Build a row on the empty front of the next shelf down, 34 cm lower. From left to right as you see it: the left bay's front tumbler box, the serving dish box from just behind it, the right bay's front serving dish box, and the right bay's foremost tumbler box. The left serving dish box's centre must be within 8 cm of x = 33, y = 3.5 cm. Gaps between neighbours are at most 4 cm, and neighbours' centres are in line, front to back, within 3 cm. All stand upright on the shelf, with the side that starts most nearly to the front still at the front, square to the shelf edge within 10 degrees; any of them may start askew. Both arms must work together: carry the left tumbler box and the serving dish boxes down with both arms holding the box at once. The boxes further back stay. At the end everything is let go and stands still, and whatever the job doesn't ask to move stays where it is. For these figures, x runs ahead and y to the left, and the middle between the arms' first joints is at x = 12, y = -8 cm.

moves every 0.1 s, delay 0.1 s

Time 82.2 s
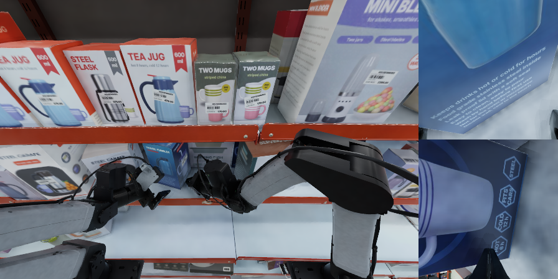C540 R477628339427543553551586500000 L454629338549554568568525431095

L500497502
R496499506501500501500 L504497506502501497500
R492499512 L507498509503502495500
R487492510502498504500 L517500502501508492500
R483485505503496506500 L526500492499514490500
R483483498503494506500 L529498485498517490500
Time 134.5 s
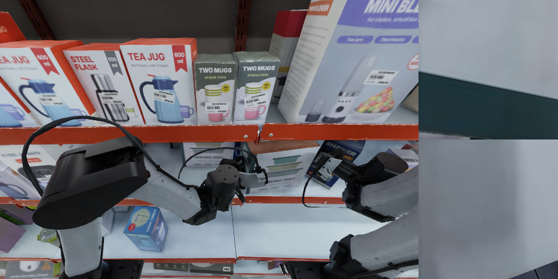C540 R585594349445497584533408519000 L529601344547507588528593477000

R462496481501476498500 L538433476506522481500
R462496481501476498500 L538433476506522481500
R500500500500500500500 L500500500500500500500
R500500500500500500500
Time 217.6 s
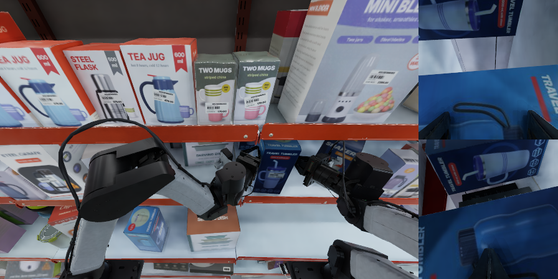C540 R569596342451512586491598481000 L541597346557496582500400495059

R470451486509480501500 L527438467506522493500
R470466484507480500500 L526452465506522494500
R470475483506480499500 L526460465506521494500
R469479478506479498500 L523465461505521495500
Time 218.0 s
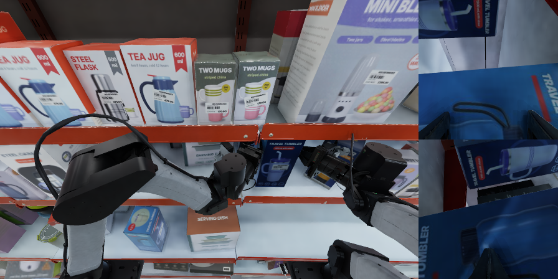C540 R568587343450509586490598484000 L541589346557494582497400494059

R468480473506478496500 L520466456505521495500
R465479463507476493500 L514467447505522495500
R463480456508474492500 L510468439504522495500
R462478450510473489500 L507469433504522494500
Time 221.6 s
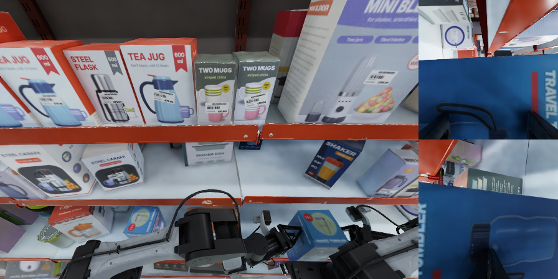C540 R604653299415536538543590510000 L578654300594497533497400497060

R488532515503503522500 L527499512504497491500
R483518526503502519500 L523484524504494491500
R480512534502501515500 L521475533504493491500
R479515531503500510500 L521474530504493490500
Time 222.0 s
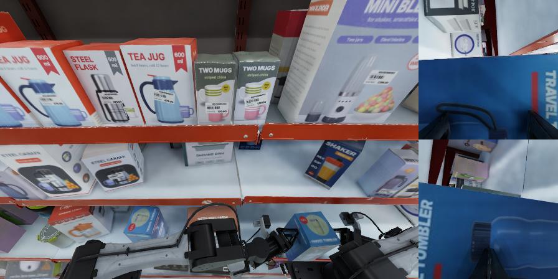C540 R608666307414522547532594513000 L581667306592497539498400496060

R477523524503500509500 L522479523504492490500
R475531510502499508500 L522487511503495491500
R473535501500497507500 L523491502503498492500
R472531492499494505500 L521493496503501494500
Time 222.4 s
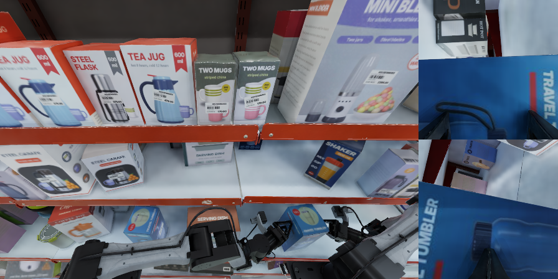C540 R609675318418518554532593518000 L582675316586496551499400495060

R471527487497492504500 L518495492503503495500
R472515485496491505500 L517489491503505497500
R473509483496489505500 L514490489502506499500
R483507487498492502500 L503502497501502502500
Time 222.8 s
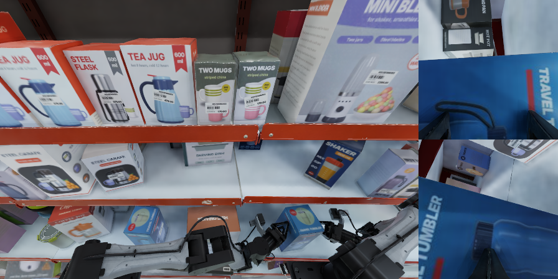C540 R609681320420517558534592519000 L582681318583495555498400494060

R493507493500496499500 L492514506501497504500
R505504493502498497500 L480508507506490502500
R517500492503501497500 L469501508510483499500
R513499492503500498500 L474502506509485501500
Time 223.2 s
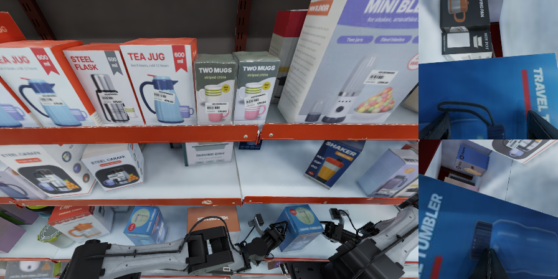C540 R611681319421518558536591521000 L580680318581491558495400492060

R506500494 L483511504505490505500
R495501495 L489513504503494506500
R493501495 L492509504502497505500
R493501495499497502500 L495507503502498504500
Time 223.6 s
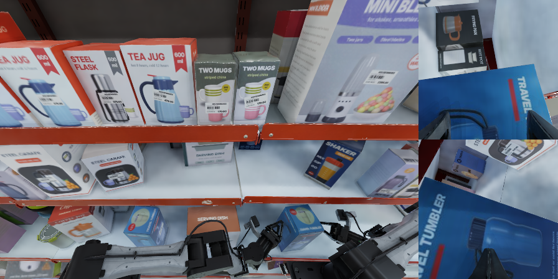C540 R615681319423519560539589522000 L576680319575487565495401486060

R493501495499498502500 L496506502501499504500
R493502496 L496506502501499503500
R493502496 L497507502501499503500
R493502496 L497506502501499503500
R493502496 L497506502501499503500
R493501496 L497506502501499503500
R493501496 L497506502501499503500
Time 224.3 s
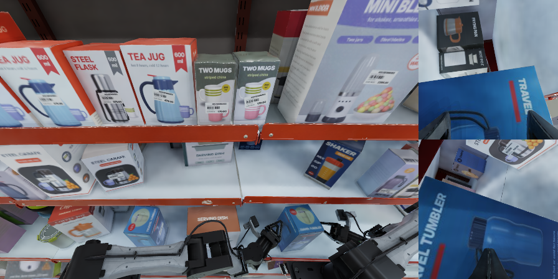C540 R615681318422519560539589522000 L575680319574487566495401486060

R494501496 L497506502501499503500
R495501497 L497506501501500503500
R495501497 L498505501501500503500
R494501497 L498506501501500503500
R494501497 L497506502501500503500
R494501497 L497505502501500503500
R494501497 L497506502501499503500
R495501497 L497506502501499503500
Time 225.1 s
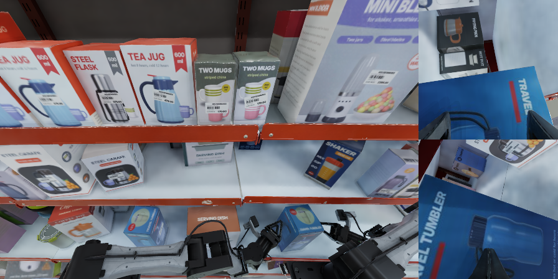C540 R615681318422519559539589522000 L575680319574487566496401486060

R495501498 L497505502
R494501498 L498505501
R495497494501499500500 L498503500502500506500
R496493491502500498500 L497502498503500510500
R498485487504501494500 L496498495505500516500
R502477484507502490500 L502479493507501518500
R509469485508502486500 L509459492509502517500
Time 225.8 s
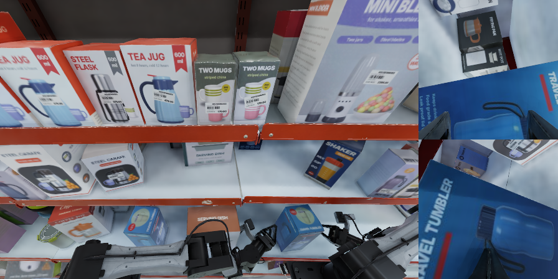C540 R612680315423519560539589523000 L570689318575499566512402484060

R511468487509502484500 L510453492509503518500
R506468488509500484500 L504460492509503521500
R501469489508500485500 L497469491509503523500
R497469492508499485500 L493472491509504523500
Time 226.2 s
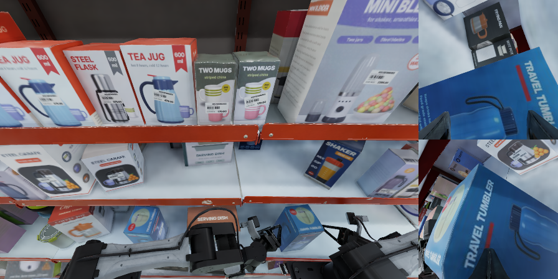C540 R613670311428524565552581528000 L570680315576511565533408477060

R495468495508498485500 L491471491508505523500
R493468498508497484500 L490468492508506522500
R491469499508496484500 L490465492508506521500
R488468501507495484500 L488466492508508520500
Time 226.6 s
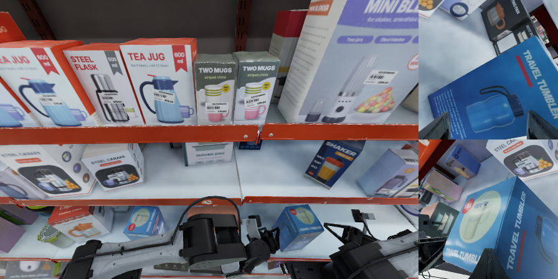C540 R611661309431529566563570535000 L564677313573528563556423470060

R486469503507495484500 L484468492508509521500
R483468505508493484500 L479471493508510521500
R480468506508493484500 L477472494508510521500
R480470508509493484500 L474474496507511520500
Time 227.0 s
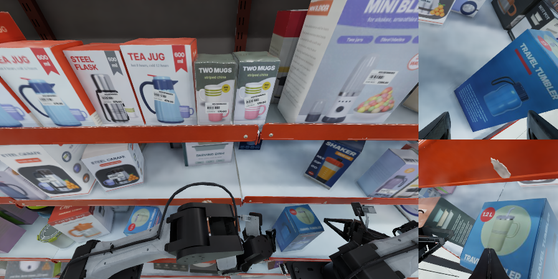C540 R606651310432536564571556543000 L557672310569541560570441460060

R480470509509493485500 L473476497506511519500
R481472510509494486500 L472478497506511518500
R481473510510494486500 L471480499506511517500
R481475511510494487500 L469482502505511515500
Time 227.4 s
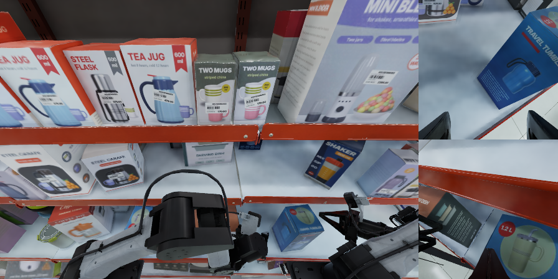C540 R598642311433543560574541553000 L548668308564553555576460449060

R481476512510494488500 L468484502505511515500
R480477512510495490500 L468485501505511515500
R480478512510495491500 L466488502505510515500
R480479512509495492500 L463490504505509515500
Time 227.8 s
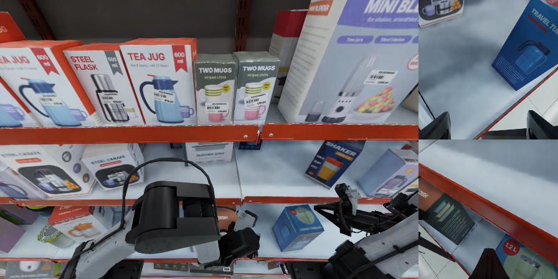C540 R592635314434548558573523564000 L539665307561560551575474439060

R480480513509495493500 L462492503504510514500
R479482514510495493500 L462492501504511514500
R478483515510494494500 L462491500504511514500
R477484516509493494500 L461490499504512513500
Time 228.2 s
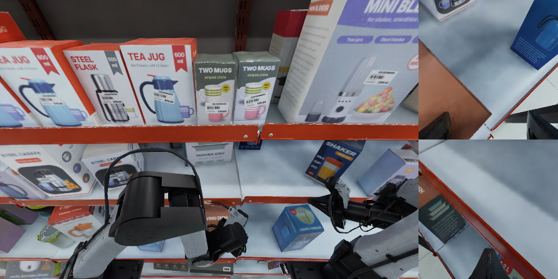C540 R586631318436552557568504573000 L527665307555568548573489432060

R476485516509493494500 L460490499504513513500
R474486517509493494500 L456493499504514514500
R472487518509492494500 L455494498504514514500
R470488518509492494500 L454495497504515514500
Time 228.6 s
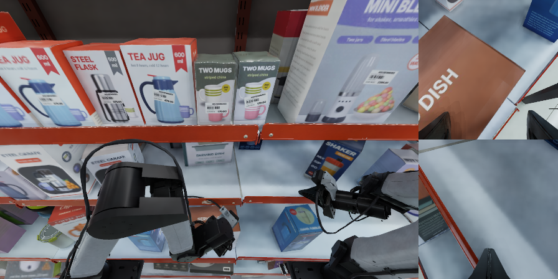C540 R580627325437553556557483580000 L514664307551573545565502424060

R470491518508493494500 L454496497505516514500
R471494517507494493500 L453497497505516513500
R471496517506495493500 L453498496505516513500
R472498516507497492500 L457499496505515512500
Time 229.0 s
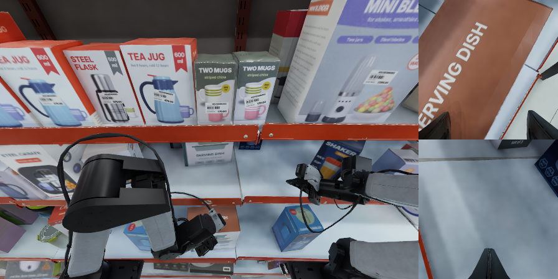C540 R570623333436552557542461582000 L499665307544579542553515417060

R473500516507498492500 L460499497505515511500
R475501515507500491500 L461501497504515510500
R476501516508500491500 L462503497504514511500
R476502516509501490500 L465504497503514511500
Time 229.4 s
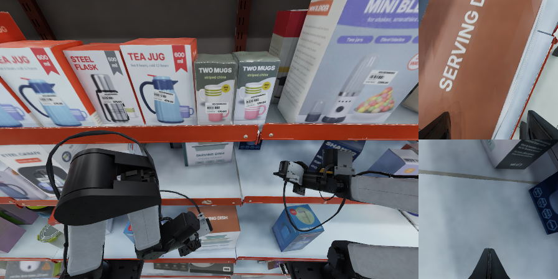C540 R560621341438550560529443577000 L485666307539582541540525412060

R477503517510502490500 L467505498503514510500
R475503518512503489500 L470509501503515510500
R475502520514504488500 L472515501502515512500
R476502519514505488500 L475520501501515513500
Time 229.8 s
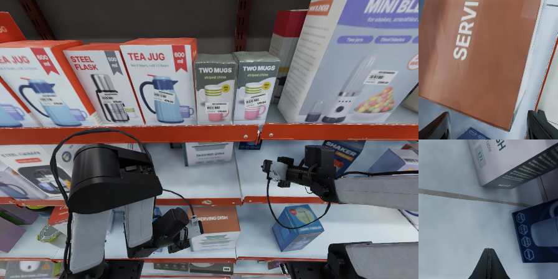C540 R550618348441545567517426565000 L477668310536584541528533410060

R481503517512506489500 L481518502501514510500
R487503514510506490500 L487515502501512508500
R490501513510505491500 L493512504501510506500
R491498512510505493500 L498510506501508504500
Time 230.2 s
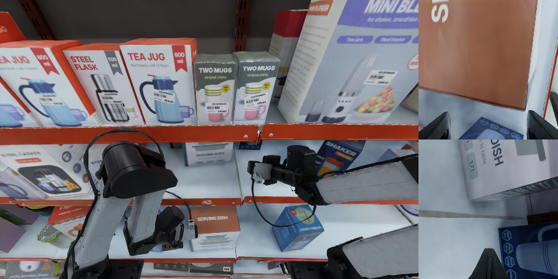C540 R542619352446541574510416554000 L471674312531587539514537408060

R491497511509504494500 L498508506501507502500
R493496510507503495500 L498507504500506502500
R494495509507503496500 L497506501499505502500
R495492509506502497500 L498503499499504501500
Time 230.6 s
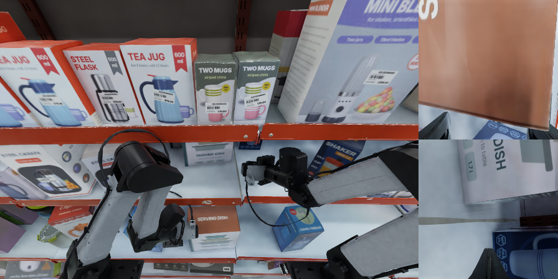C540 R538620354450539577505412548000 L471677315531586540507540408060

R494491509506502498500 L497503499499503501500
R493491509506502498500 L498504500
R491491509507501498500 L498505502500502500500
R492491508506501498500 L498504502
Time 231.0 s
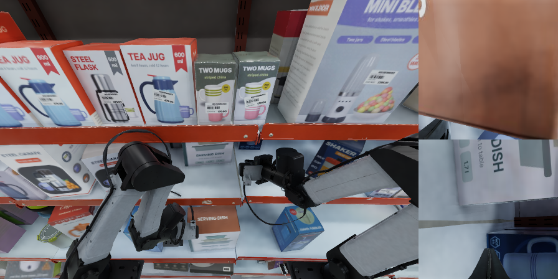C540 R537620356452537579502410544000 L471679316530587540504541409060

R495492507505501499500 L497502499
R497492506504501500500 L497500497
R497492505503501501500 L498499497
R497492504 L498499497
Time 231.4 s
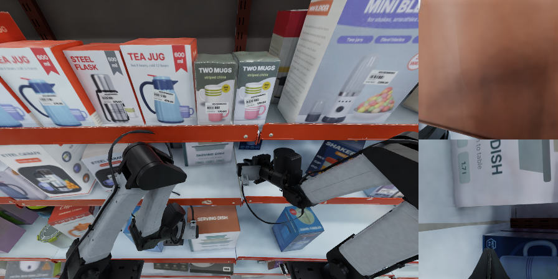C540 R536619356453536580500409541000 L471680316530586540503541409060

R497492504 L498499497
R497492504 L498499497
R497492504 L498499497
R497492504 L498499497
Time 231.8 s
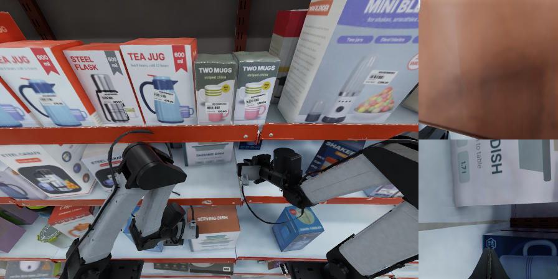C540 R536619357453536580500409541000 L471680316531586540503541409060

R497492504 L498499497
R497492504
R497492504
R497492504
R497493503
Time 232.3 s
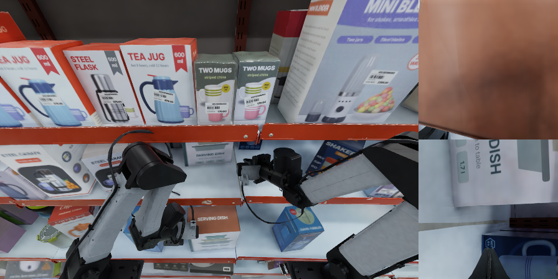C540 R536619357453535581500409540000 L472680316531586540503541409060

R498496502
R499498501
R499498501
hold
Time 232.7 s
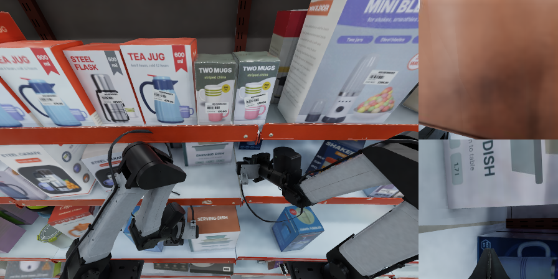C540 R535618357453534581501408539000 L472680316531587539503540409060

hold
L502501500499501499500
L505503500
L515502501499503495500
L523501501500505492500
L534499500499507489500
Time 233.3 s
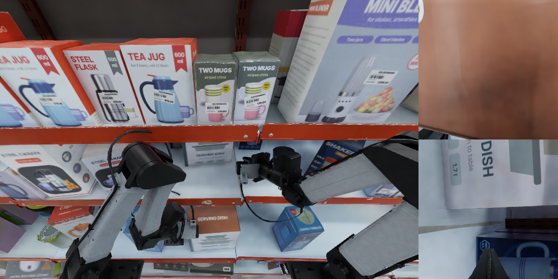C540 R535617358453534581501408539000 L473679316534586539504540408060

L540500499499508489500
L545498500499509487500
L548498499499509488500
L546499497499508490500
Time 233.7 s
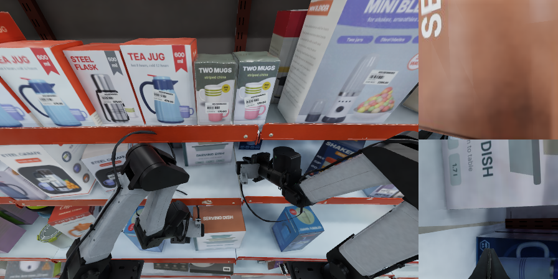C540 R535617358453534581501408539000 L481679318543582538503541409060

L546501496499508491500
L547502495498508492500
L548503495498508492500
L551503494498508492500
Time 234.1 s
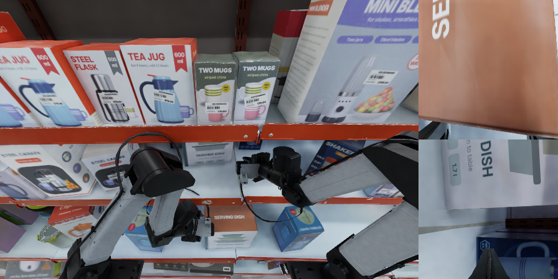C540 R535617358453534581501408539000 L493678319551577537500543410060

L554503492498508492500
L555503491498508493500
L542503491497506494500
L542503491497506494500
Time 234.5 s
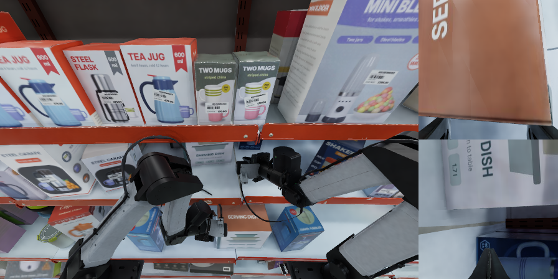C540 R535617358453534581501408539000 L508677319559573534497544410060

L544504490497506495500
L540504491497505495500
L545501489497506493500
L546502489497505494500
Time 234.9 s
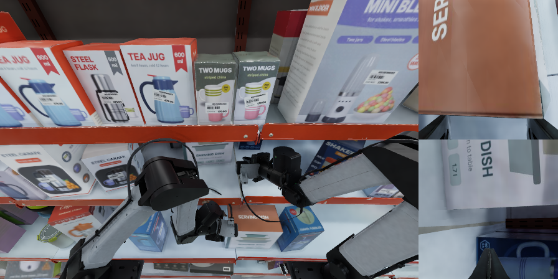C540 R535617358453534581501408539000 L518677318563571532496544410060

L541503490497505495500
L545501489497505494500
L547502488497505493500
L542502488497505494500
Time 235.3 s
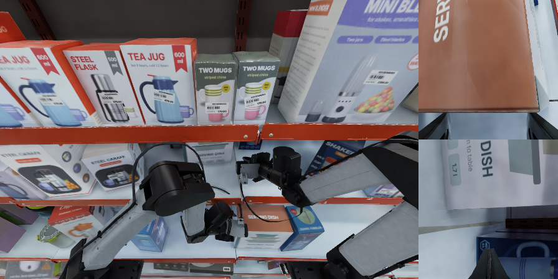C540 R535617358453534581501408539000 L529678318566569530496543410060

L548500486498506493500
L552499486498506493500
L547498486498506493500
L550496485498505492500
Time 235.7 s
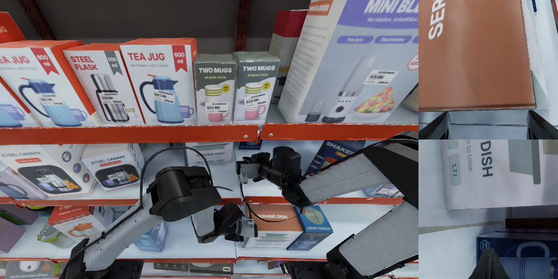C540 R535617358453534581501408539000 L539678318569566529496543410060

L551497486498505492500
L557497485498505492500
L559496484498505491500
L551494484498504491500
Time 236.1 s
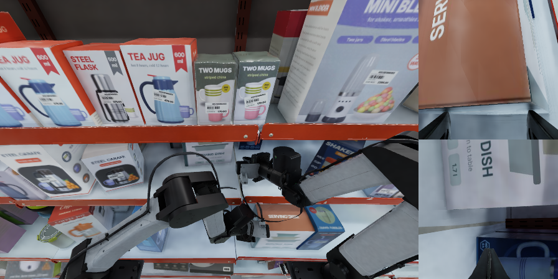C540 R535617358453534581501408539000 L551678317572563528497543410060

L543493486498504492500
L529491488498504494500
L521489490499504494500
L508499493499502498500
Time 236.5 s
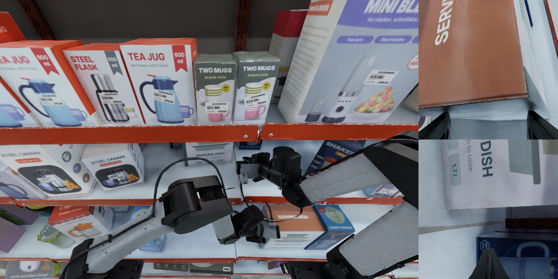C540 R535617358453534581501408539000 L559678316575560527498543410060

L500506495498500501500
L495511496498499503500
L491515498498499505500
L486513498498499505500
L484510496498499504500
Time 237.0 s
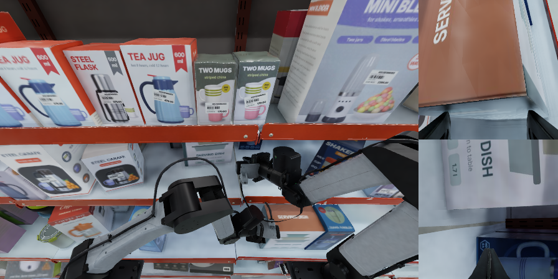C540 R535617358453534581501408539000 L558678316575561527498543410060

L484507496498499504500
L489499498
L494493501
L496488502
